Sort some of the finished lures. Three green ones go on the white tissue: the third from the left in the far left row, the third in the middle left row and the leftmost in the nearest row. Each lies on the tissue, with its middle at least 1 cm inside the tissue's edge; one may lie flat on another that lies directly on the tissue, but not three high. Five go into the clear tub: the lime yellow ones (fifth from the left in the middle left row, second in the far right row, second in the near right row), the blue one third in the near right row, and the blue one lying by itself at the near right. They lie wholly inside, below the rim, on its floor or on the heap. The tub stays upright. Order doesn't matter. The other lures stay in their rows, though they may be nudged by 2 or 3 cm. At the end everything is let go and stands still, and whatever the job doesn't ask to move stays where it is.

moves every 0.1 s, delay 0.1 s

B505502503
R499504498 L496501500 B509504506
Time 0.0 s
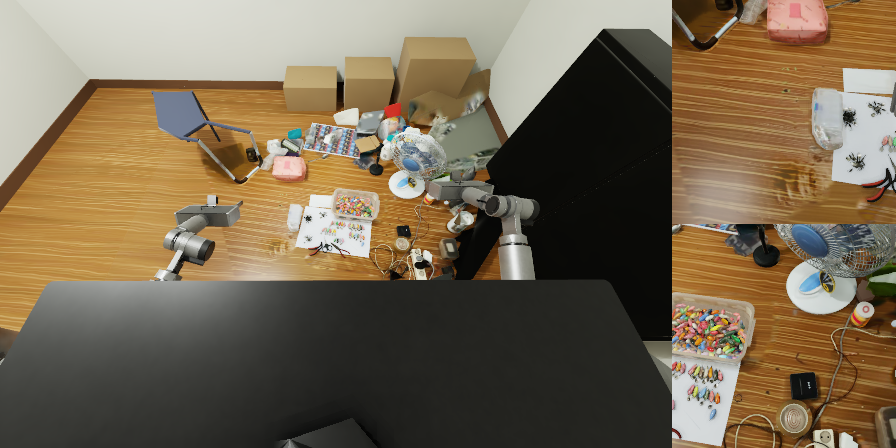C563 R598671384500566575600498502092e604631256 L402682366499565576600501500092e398634236 E500561

R499504498 L496501500 B513507508
R499502499 L497500500 B516508509
R499502499 L497500500 B516509509
R500502499 L497500500 B517509510
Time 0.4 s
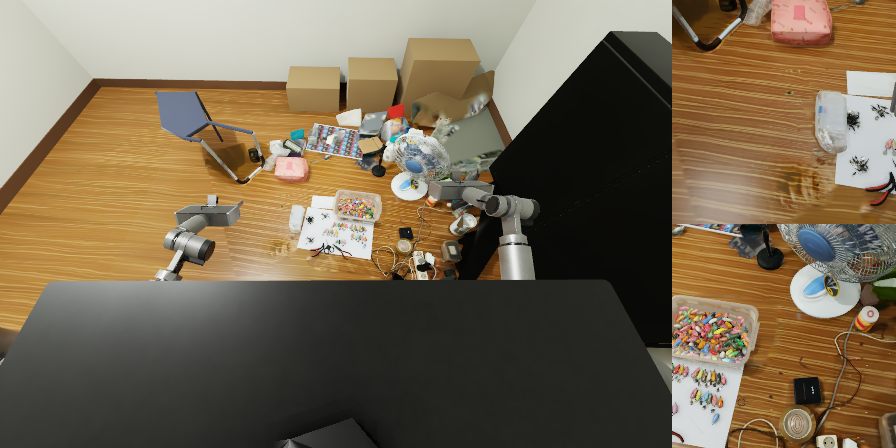C563 R596671385500566575600498502092e602630257 L400681366499565576600501501092e397633236 E500561

L499500500 B516509510
B517509510
B516508510
B516508510
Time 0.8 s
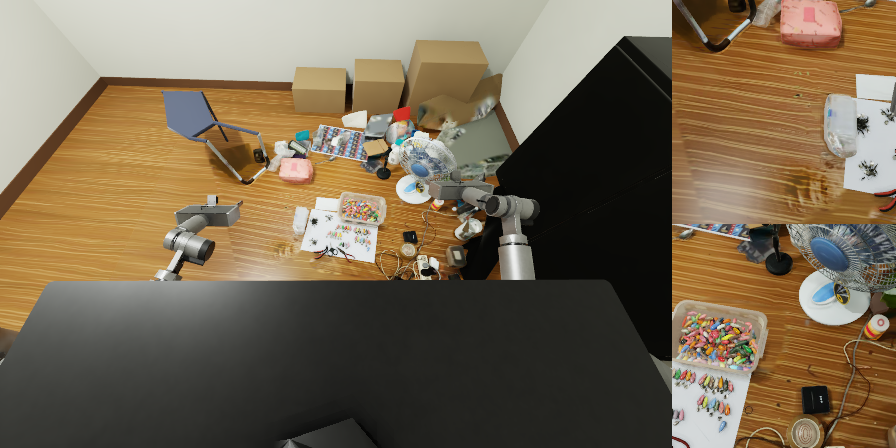C563 R599667382500566575600498501092e603626254 L402678366500565576600501499092e398629236 E500561

B516508510
B516509510
B517509510
B517509510
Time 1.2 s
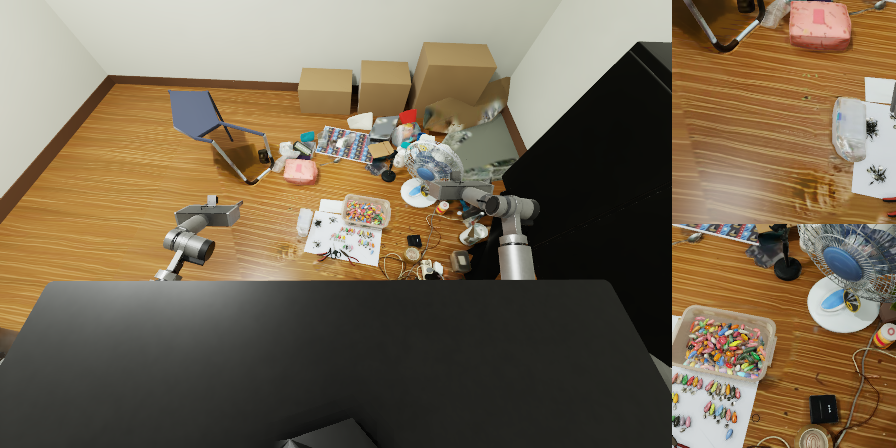C563 R594668384499566575600498502092e600628256 L398679365499565576600501501092e395631235 E500561

B517509510
B517509510
B516509510
B516508509
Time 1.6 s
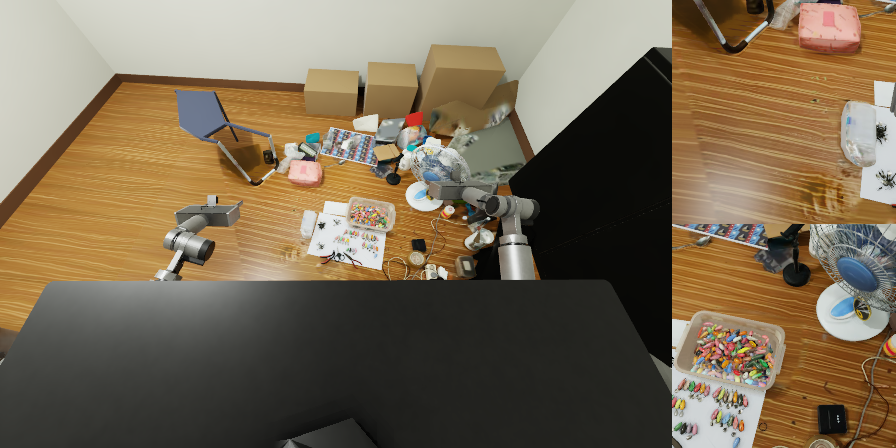C563 R597671385500566575600498501092e602630257 L401682368500565576600501500092e397633238 E500561

B516508509
B516508510
B516509510
B517509510
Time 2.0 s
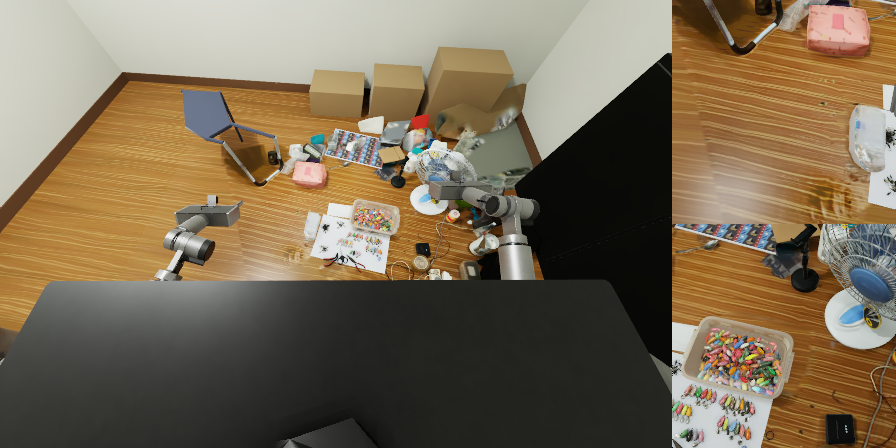C563 R596671380501566575600498500092e599630252 L399682366501565576600501499092e393633236 E500561

B517509510
B517509510
B517509510
B516508510
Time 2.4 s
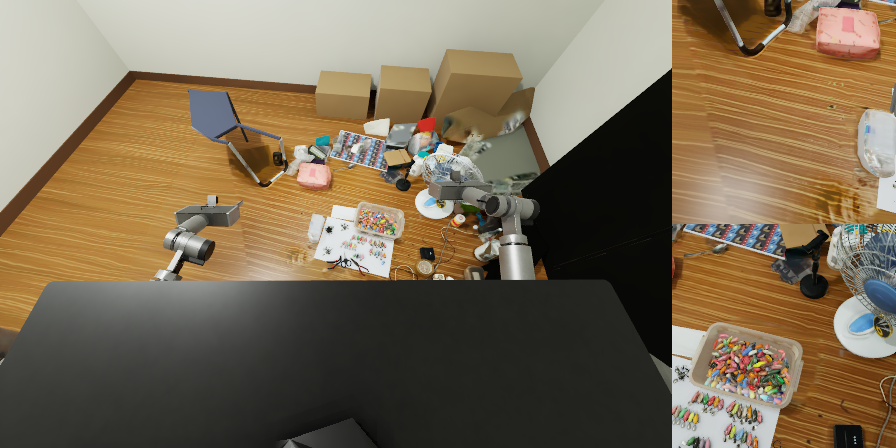C563 R594668384501566575600498501092e599627255 L398678368500565576600501499092e393630238 E500561

B516508510
B516508510
B516509510
B516509510
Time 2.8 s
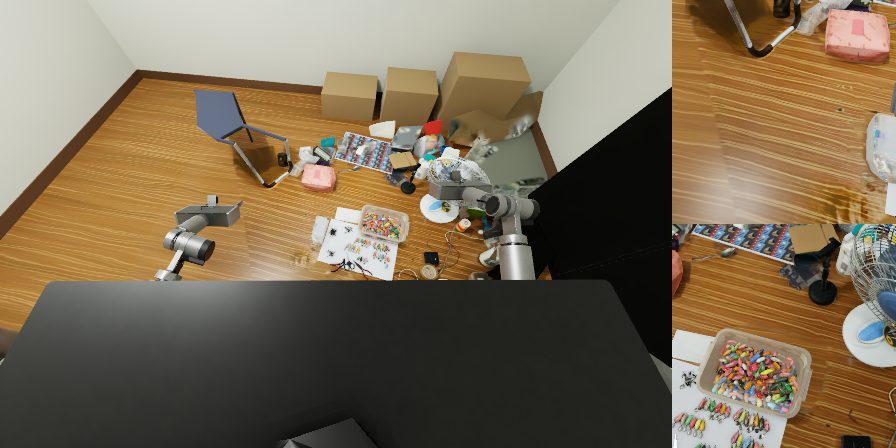C563 R596669385500566575600498502092e602629257 L399680366499565576600501501092e396632236 E500561

B517509510
B517509510
B517508510
B516508510
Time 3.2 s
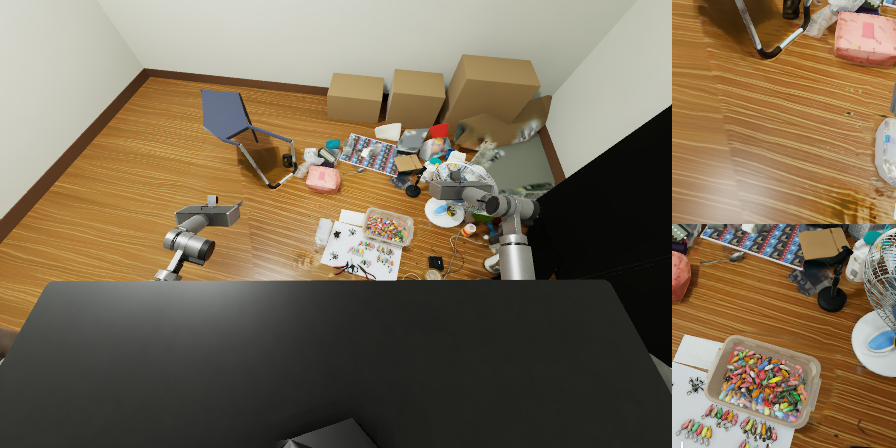C563 R598671382501566575600498501092e602631254 L401682366500565576600501499092e396633236 E500561

B516508510
B516509510
B516509510
B517509510
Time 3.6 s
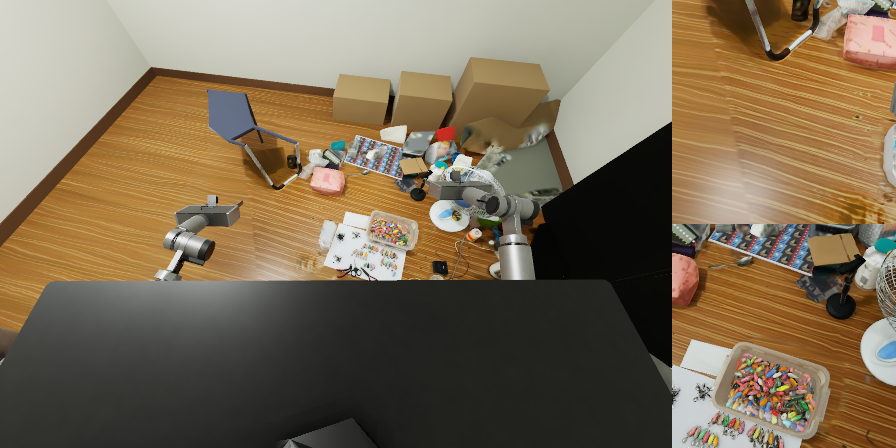C562 R597669386500566575600498501092e602629258 L401680369500565576600501500092e397631239 E500561

B517509509
B517508509
B517508510
B516508510
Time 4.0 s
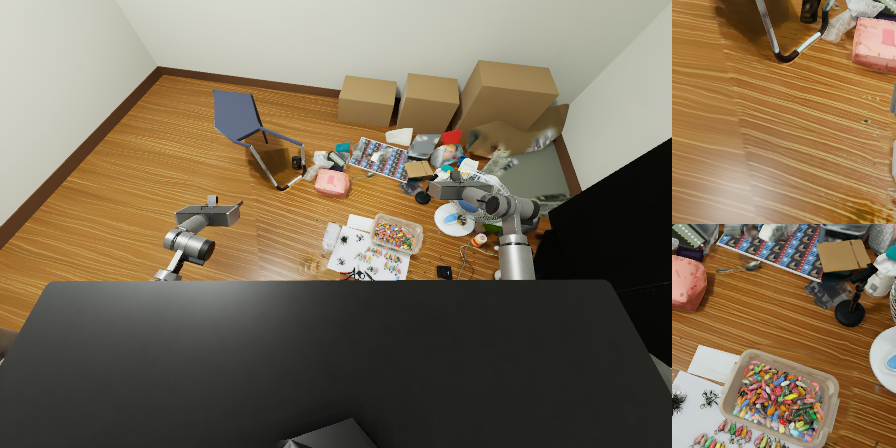C563 R597665387500566575600498501092e602625259 L400676370500565576600501500092e396627240 E500561

B516509510
B516509510
B516509510
B517509510
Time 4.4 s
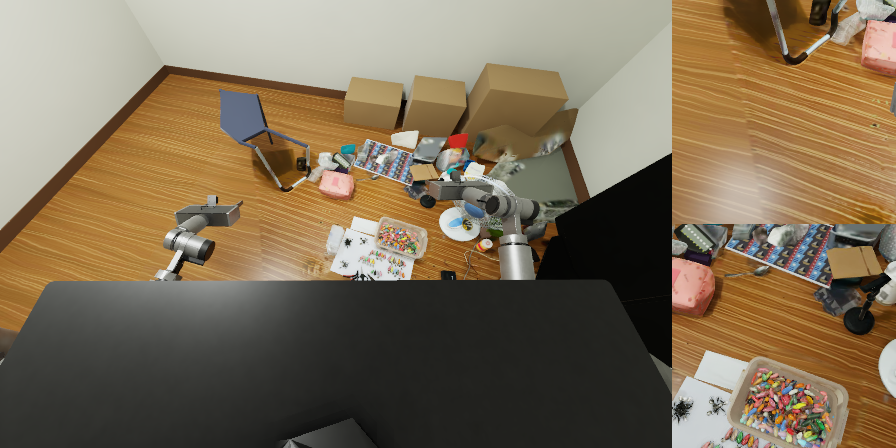C563 R599669385500566575600498501092e604629256 L402680367499565576600501500092e398632237 E500561

B517508510
B517508510
B517508510
B516509510
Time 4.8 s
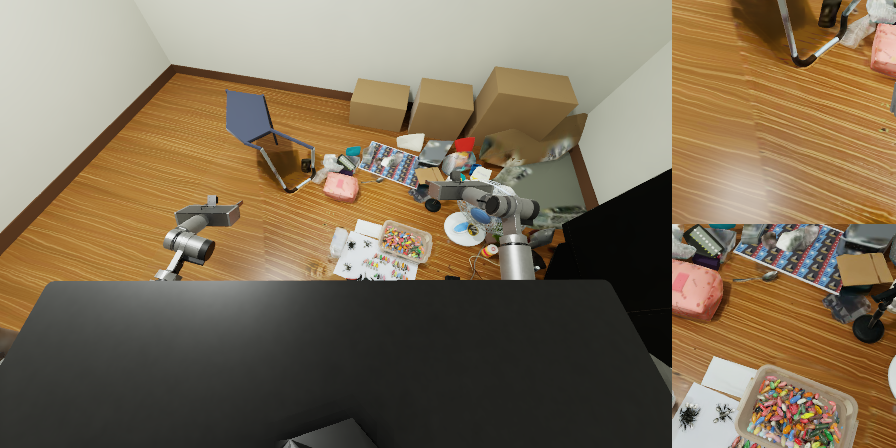C563 R600671382500566575600498501092e604630253 L403682365500565576600501500092e399633234 E500561

B516509510
B516509510
B517508510
B517508510
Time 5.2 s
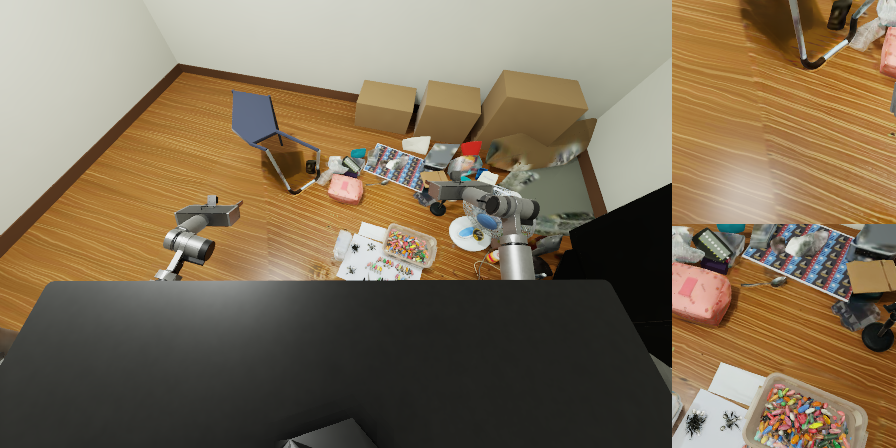C563 R596669384499566575600498502092e603628256 L400679365499565576600501501092e397631234 E500561

B517508510
B516509510
B516509510
B516509510
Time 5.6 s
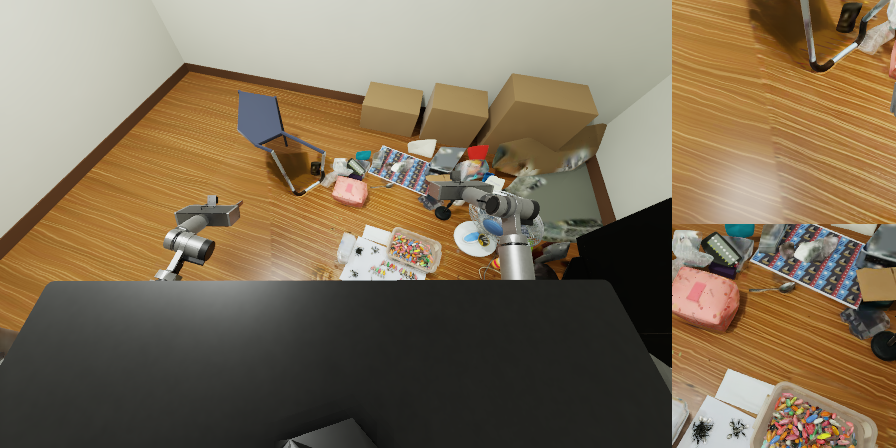C563 R596666381500566575600498502092e602625253 L399677362499565576600501501092e396628232 E500561

B517508510
B517508510
B517508509
B517508510
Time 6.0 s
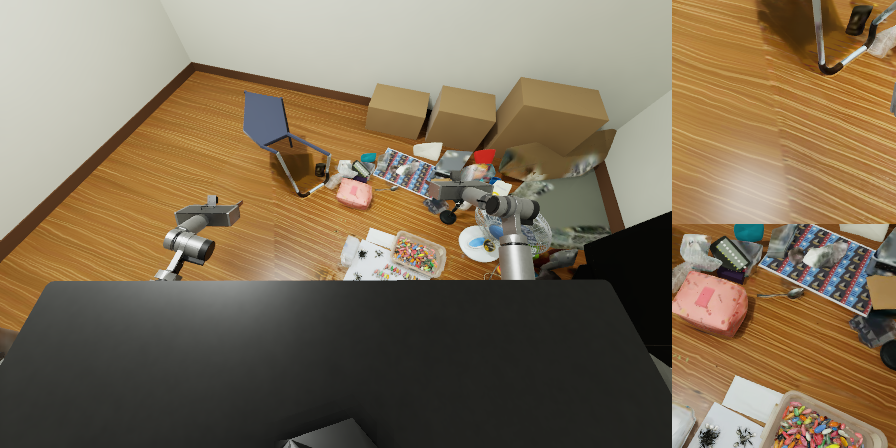C563 R598670382501566575600498501092e602629253 L401681366500565576600501499092e396632236 E500561

B516509510
B516509510
B516509510
B517508510
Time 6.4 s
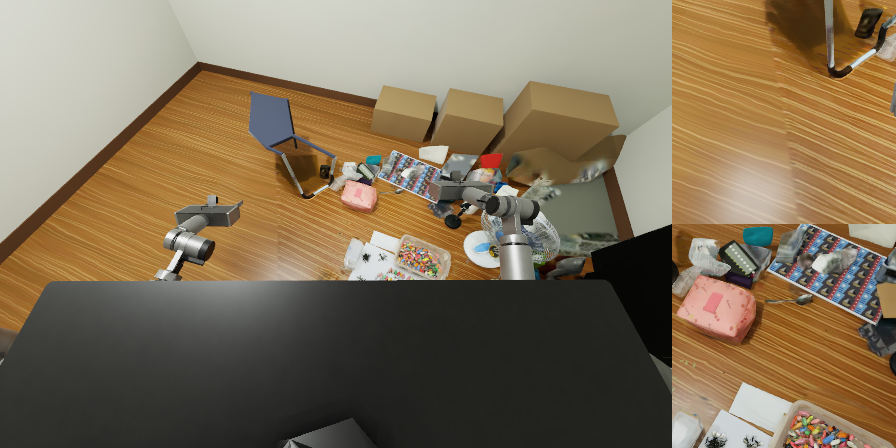C564 R597673383500566575600498501092e602633255 L401684366500565576600501500092e396635236 E500561

B517508510
B517508510
B516509510
B516509510
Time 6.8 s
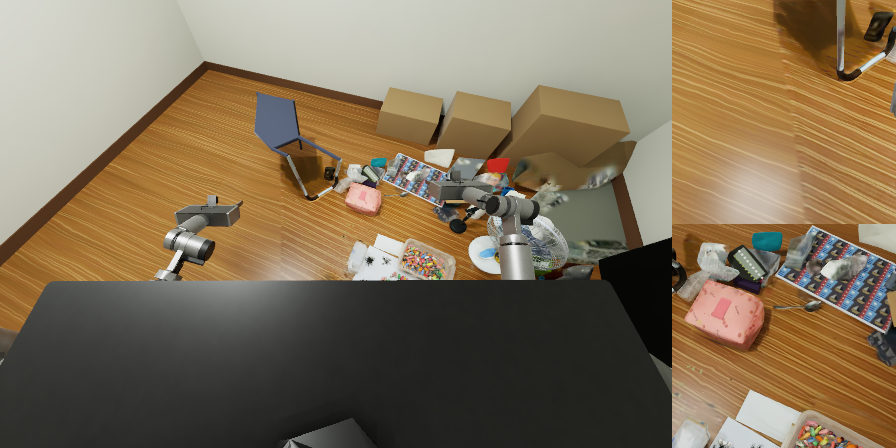C563 R595669384500566575600498501092e600628256 L398680367500565576600501500092e394631237 E500561

B516509510
B517508510
B517508509
B517508510
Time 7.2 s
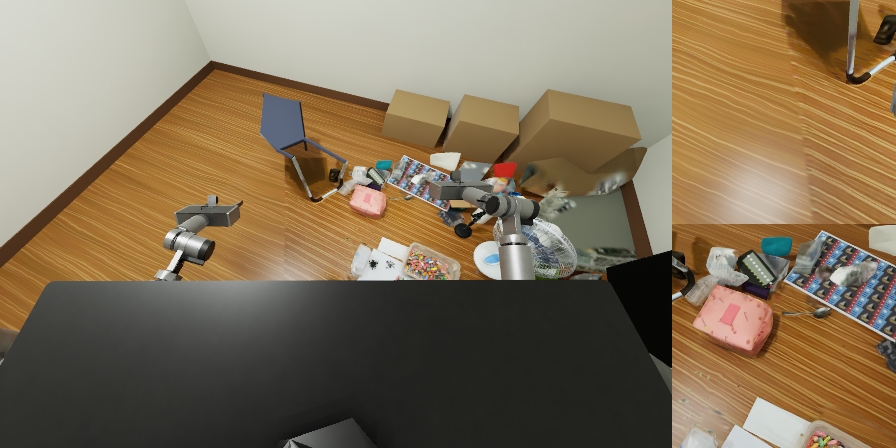C563 R597669383499566575600498502092e603628255 L400680364499565576600501501092e398631234 E500561

B517508510
B516508510
B516509510
B516509510
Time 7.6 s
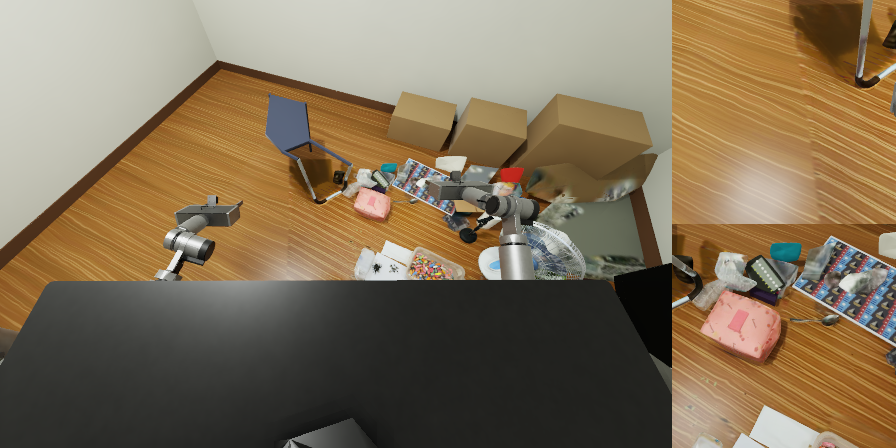C562 R600667383500566575600498502092e605626255 L403678365499565576600501500092e399629235 E500561

B517509510
B517508510
B517508510
B517508510
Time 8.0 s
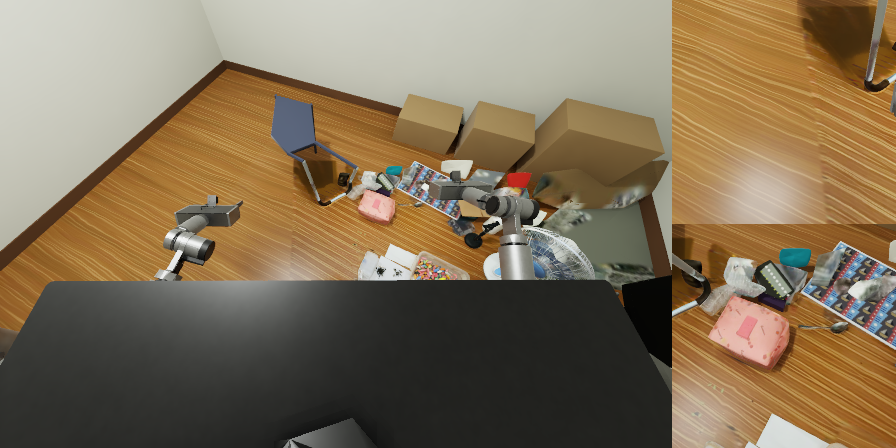C562 R595668388499566575600498502092e601628260 L399679369499565576600501501092e396630239 E500561

B516508509
B516509510
B516509510
B517509510
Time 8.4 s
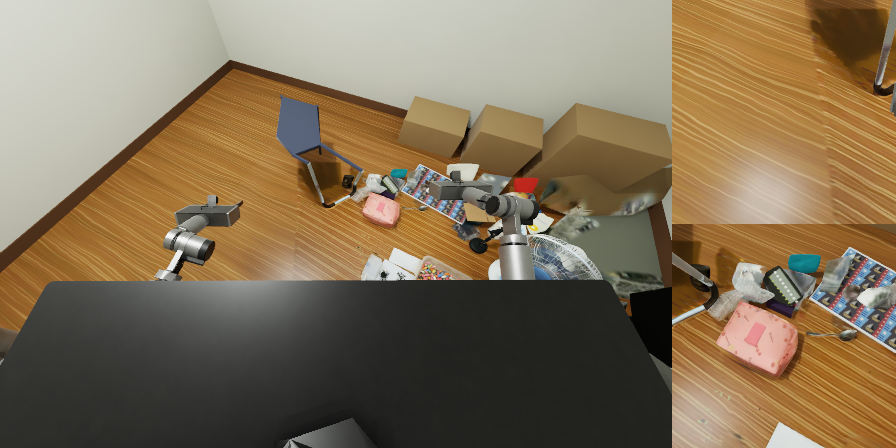C563 R597670384500566575600498502092e602630256 L400681367499565576600501500092e397632236 E500561

B517508510
B517508510
B517508510
B512506507
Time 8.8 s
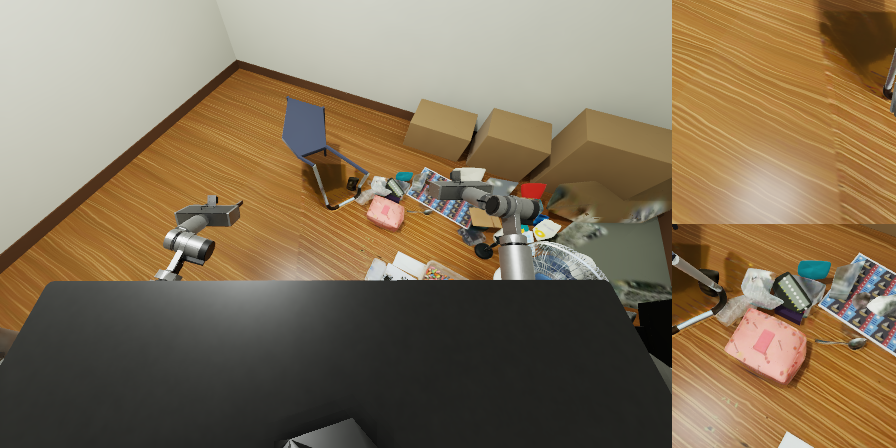C563 R598670384500566575600498502092e604629255 L401681366499565576600501501092e398632235 E500561

B508504504
hold
hold
hold
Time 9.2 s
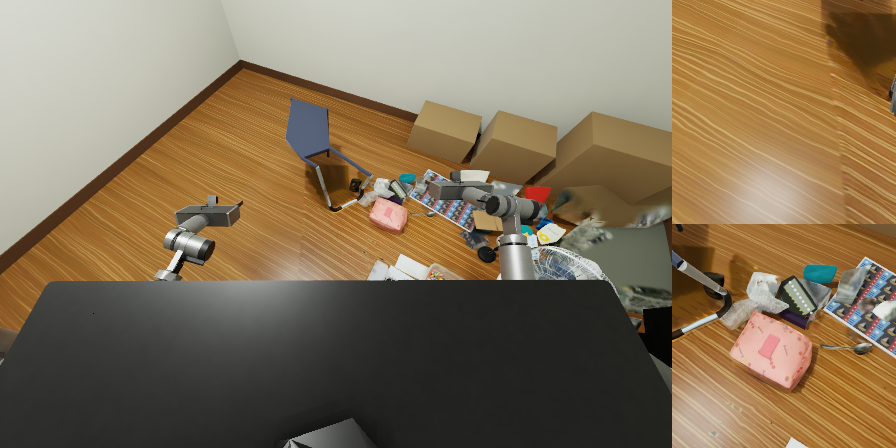C562 R596667383501566575600498501092e600627254 L399678367500565576600501499092e395629237 E500561

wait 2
R501499493499501500500
R503498487499502500500
R508496473497505501500
R511494460495507502500
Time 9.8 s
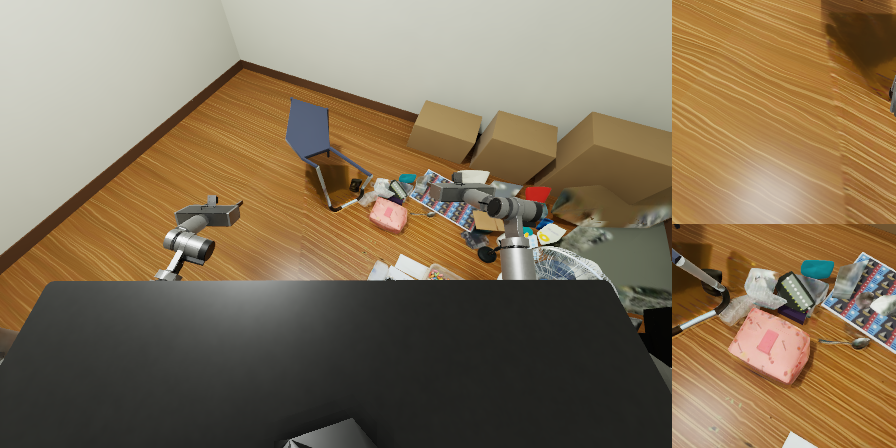C562 R597667379502568574600499498092e600627251 L399678367500565576600501499092e395629237 E500561

R514492449494508502500
R516490442493510502500
R517490439493510502500
R517490439493510502500
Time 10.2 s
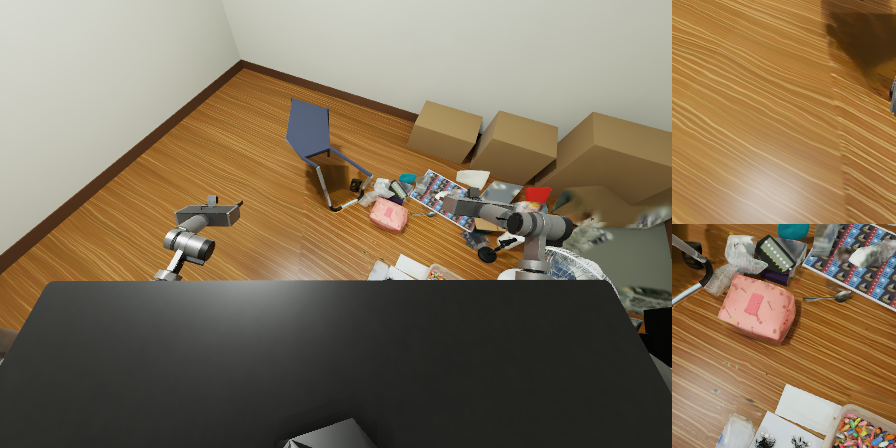C562 R603662356509574566599501485092e600629239 L399678367500565576600501499092e395629237 E500561

R517490439493510502500
R516490439493510502500
R516490440493510502500
R516490440493510502500
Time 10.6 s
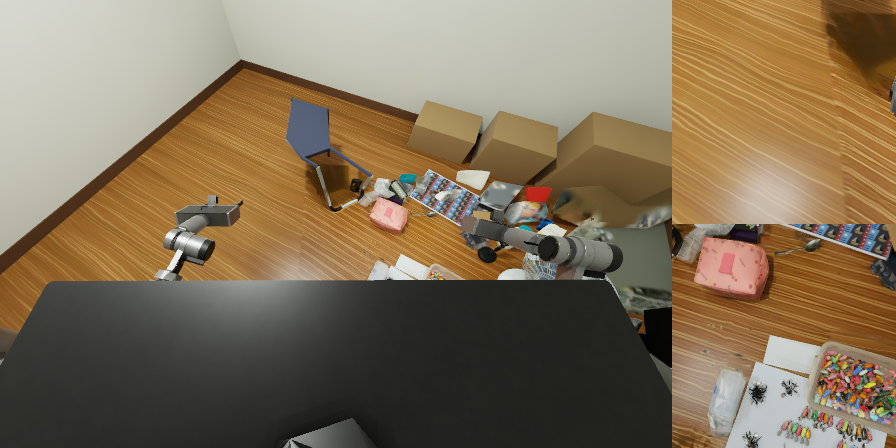C562 R611658330516581557595502470092e600628225 L399678367500565576600501499092e395629237 E500561

R516490440493510503500
R516490439493510503500
R516490439493510502500
R516489440493510502500
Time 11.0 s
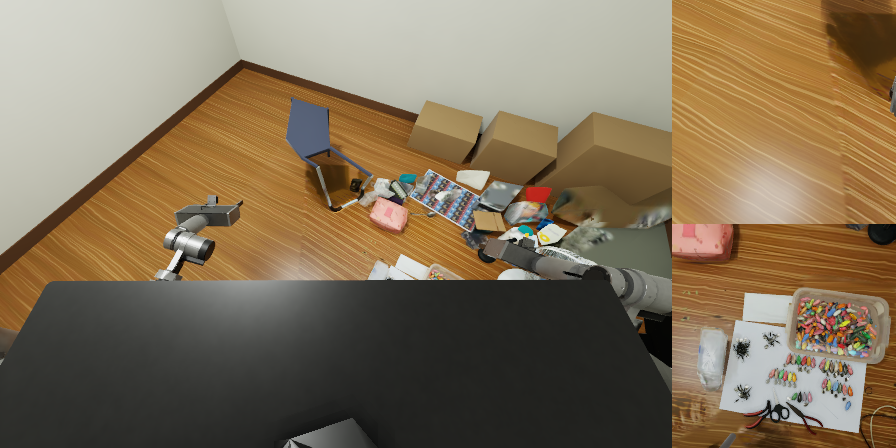C562 R618653304520587545589502455092e600625212 L399678367500565576600501499092e395629237 E500561

R515490446494509502500
R513492453495508502500
R508495468496506501500
R505497481497503500500
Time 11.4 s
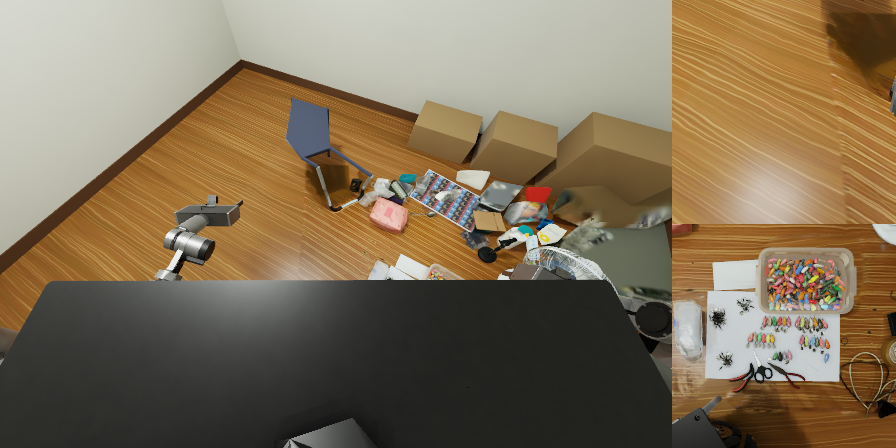C562 R624649283523591535583500444092e601620201 L399678367500565576600501499092e395629237 E500561

R502498492e507495493
R501500497e506497496
hold
hold
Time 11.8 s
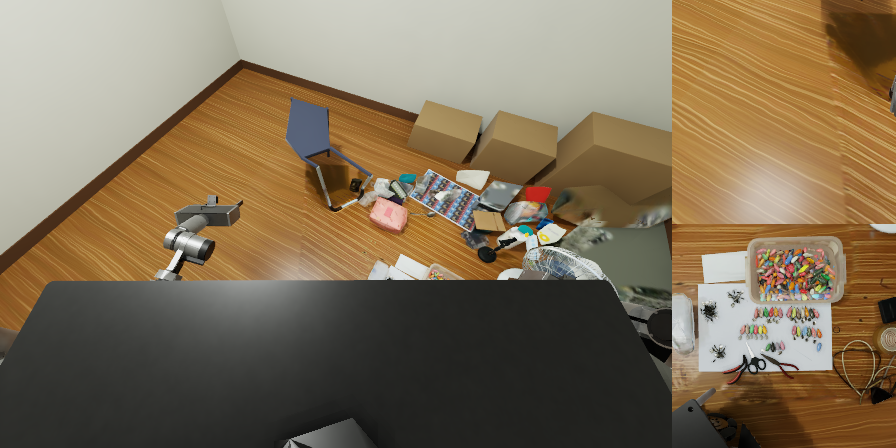C562 R625649279524591533582499442092e603619198 L399678367500565576600501499092e395630237 E500561

hold
R499507500e499507500 L500507500e500507500
R500514500e499514500 L500515500e500514500
R500518500e500518500 L500518500e500518500
R500518500e500518500 L500518500e500518500
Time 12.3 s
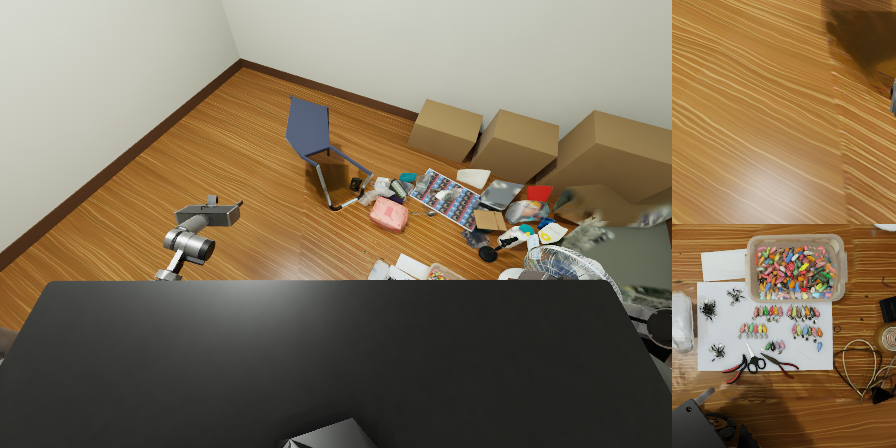C563 R625653276524592532582499442092e603622195 L400682364500565576600501499092e395633234 E500561

R500518500e500518500 L500518500e500518500
R500518500e500518500 L500518500e500518500
R500518500e500518500 L500518500e500518500
R500518500e500518500 L500518500e500518500
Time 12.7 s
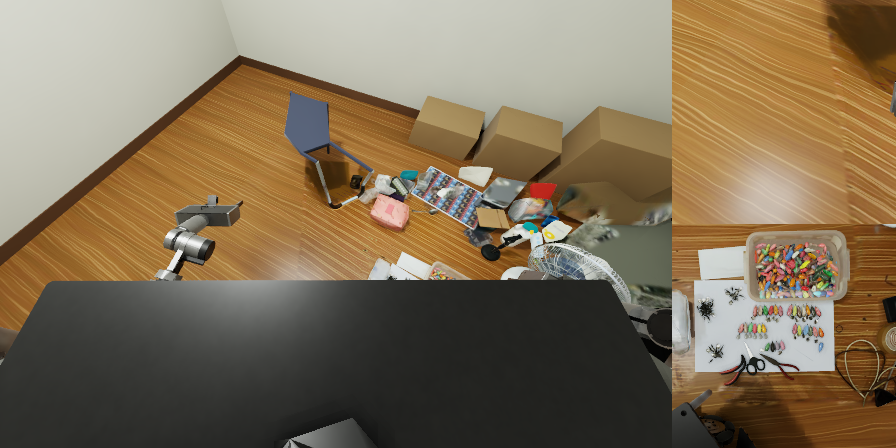C562 R630652280523592533582499443092e609622199 L404681366499565576600501500092e401632236 E500561

R500518500e500518500 L500518500e500518500
R500518500e500518500 L500518500e500518500
R500518500e500518500 L500518500e500518500
R500518500e500518500 L500518500e500518500
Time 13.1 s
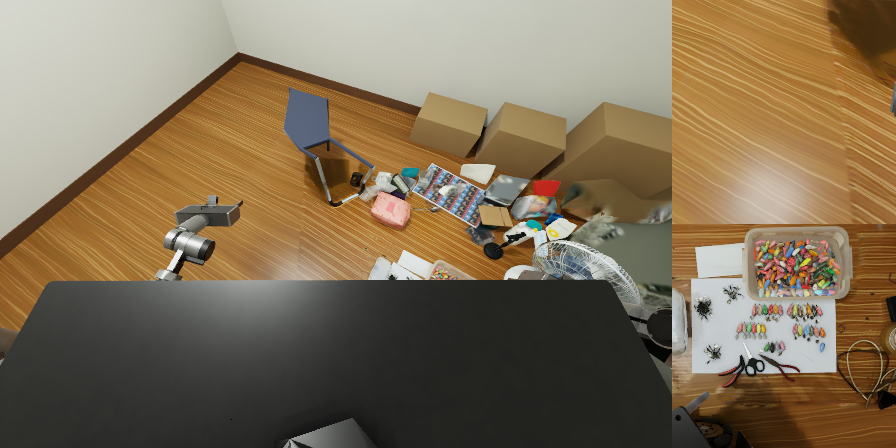C563 R623654278524592532582499442092e601624197 L398684366500565576600501499092e393635236 E500561

R500517500e500518500 L500518500e500518500
R500517500e500518500 L500517500e500518500
R501518500e500518499 L500518500e500518500
R501518500e500518499 L500518500e500518500
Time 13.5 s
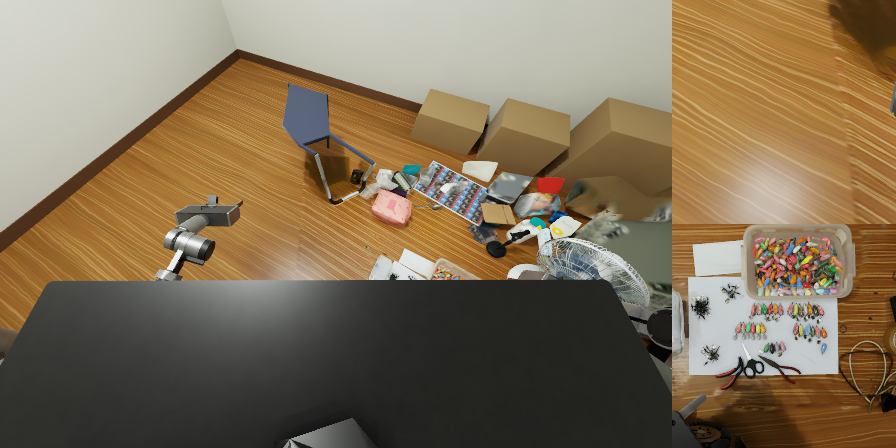C562 R624655284524592533582499442092e602625203 L400685372500565576600501499092e394636242 E500561

R500518500e500518499 L500518500e500518500
R500518500e500518500 L500518500e500518500
R500518500e500518500 L500518500e500518500
R500518500e500518499 L500518500e500518500
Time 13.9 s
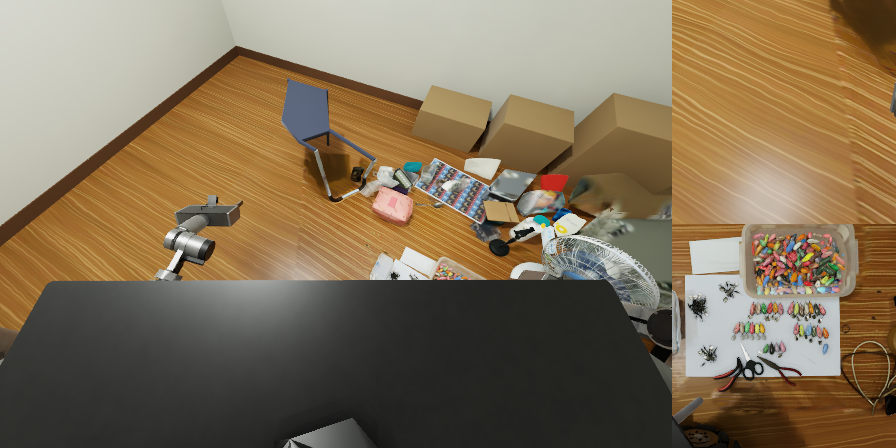C562 R624651281523592533582499443092e603621199 L399680367499565576600501500092e395632237 E500561

R500518500e500518499 L500518500e500518500
R500518500e500518500 L500518500e500518500
R500512500e500512500 L500512500e500512500
R500506500e500506500 L500506500e500506500
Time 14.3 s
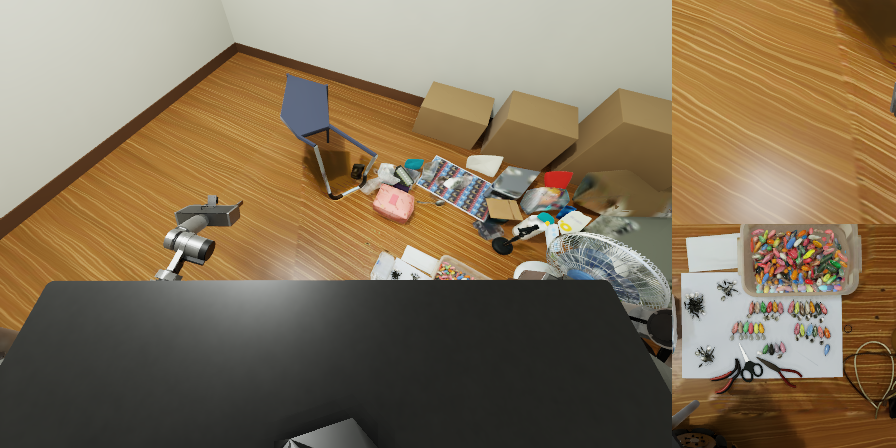C563 R626652277524591533582499442092e604622196 L401682365500565576600501499092e396633235 E500561

R500503500e500504500 L500502500e499504500
R500503500e501505501 L500503500e499505500
R500503500e500504500 L500504500e500504500
R500503500e500504500 L500503500e500504500
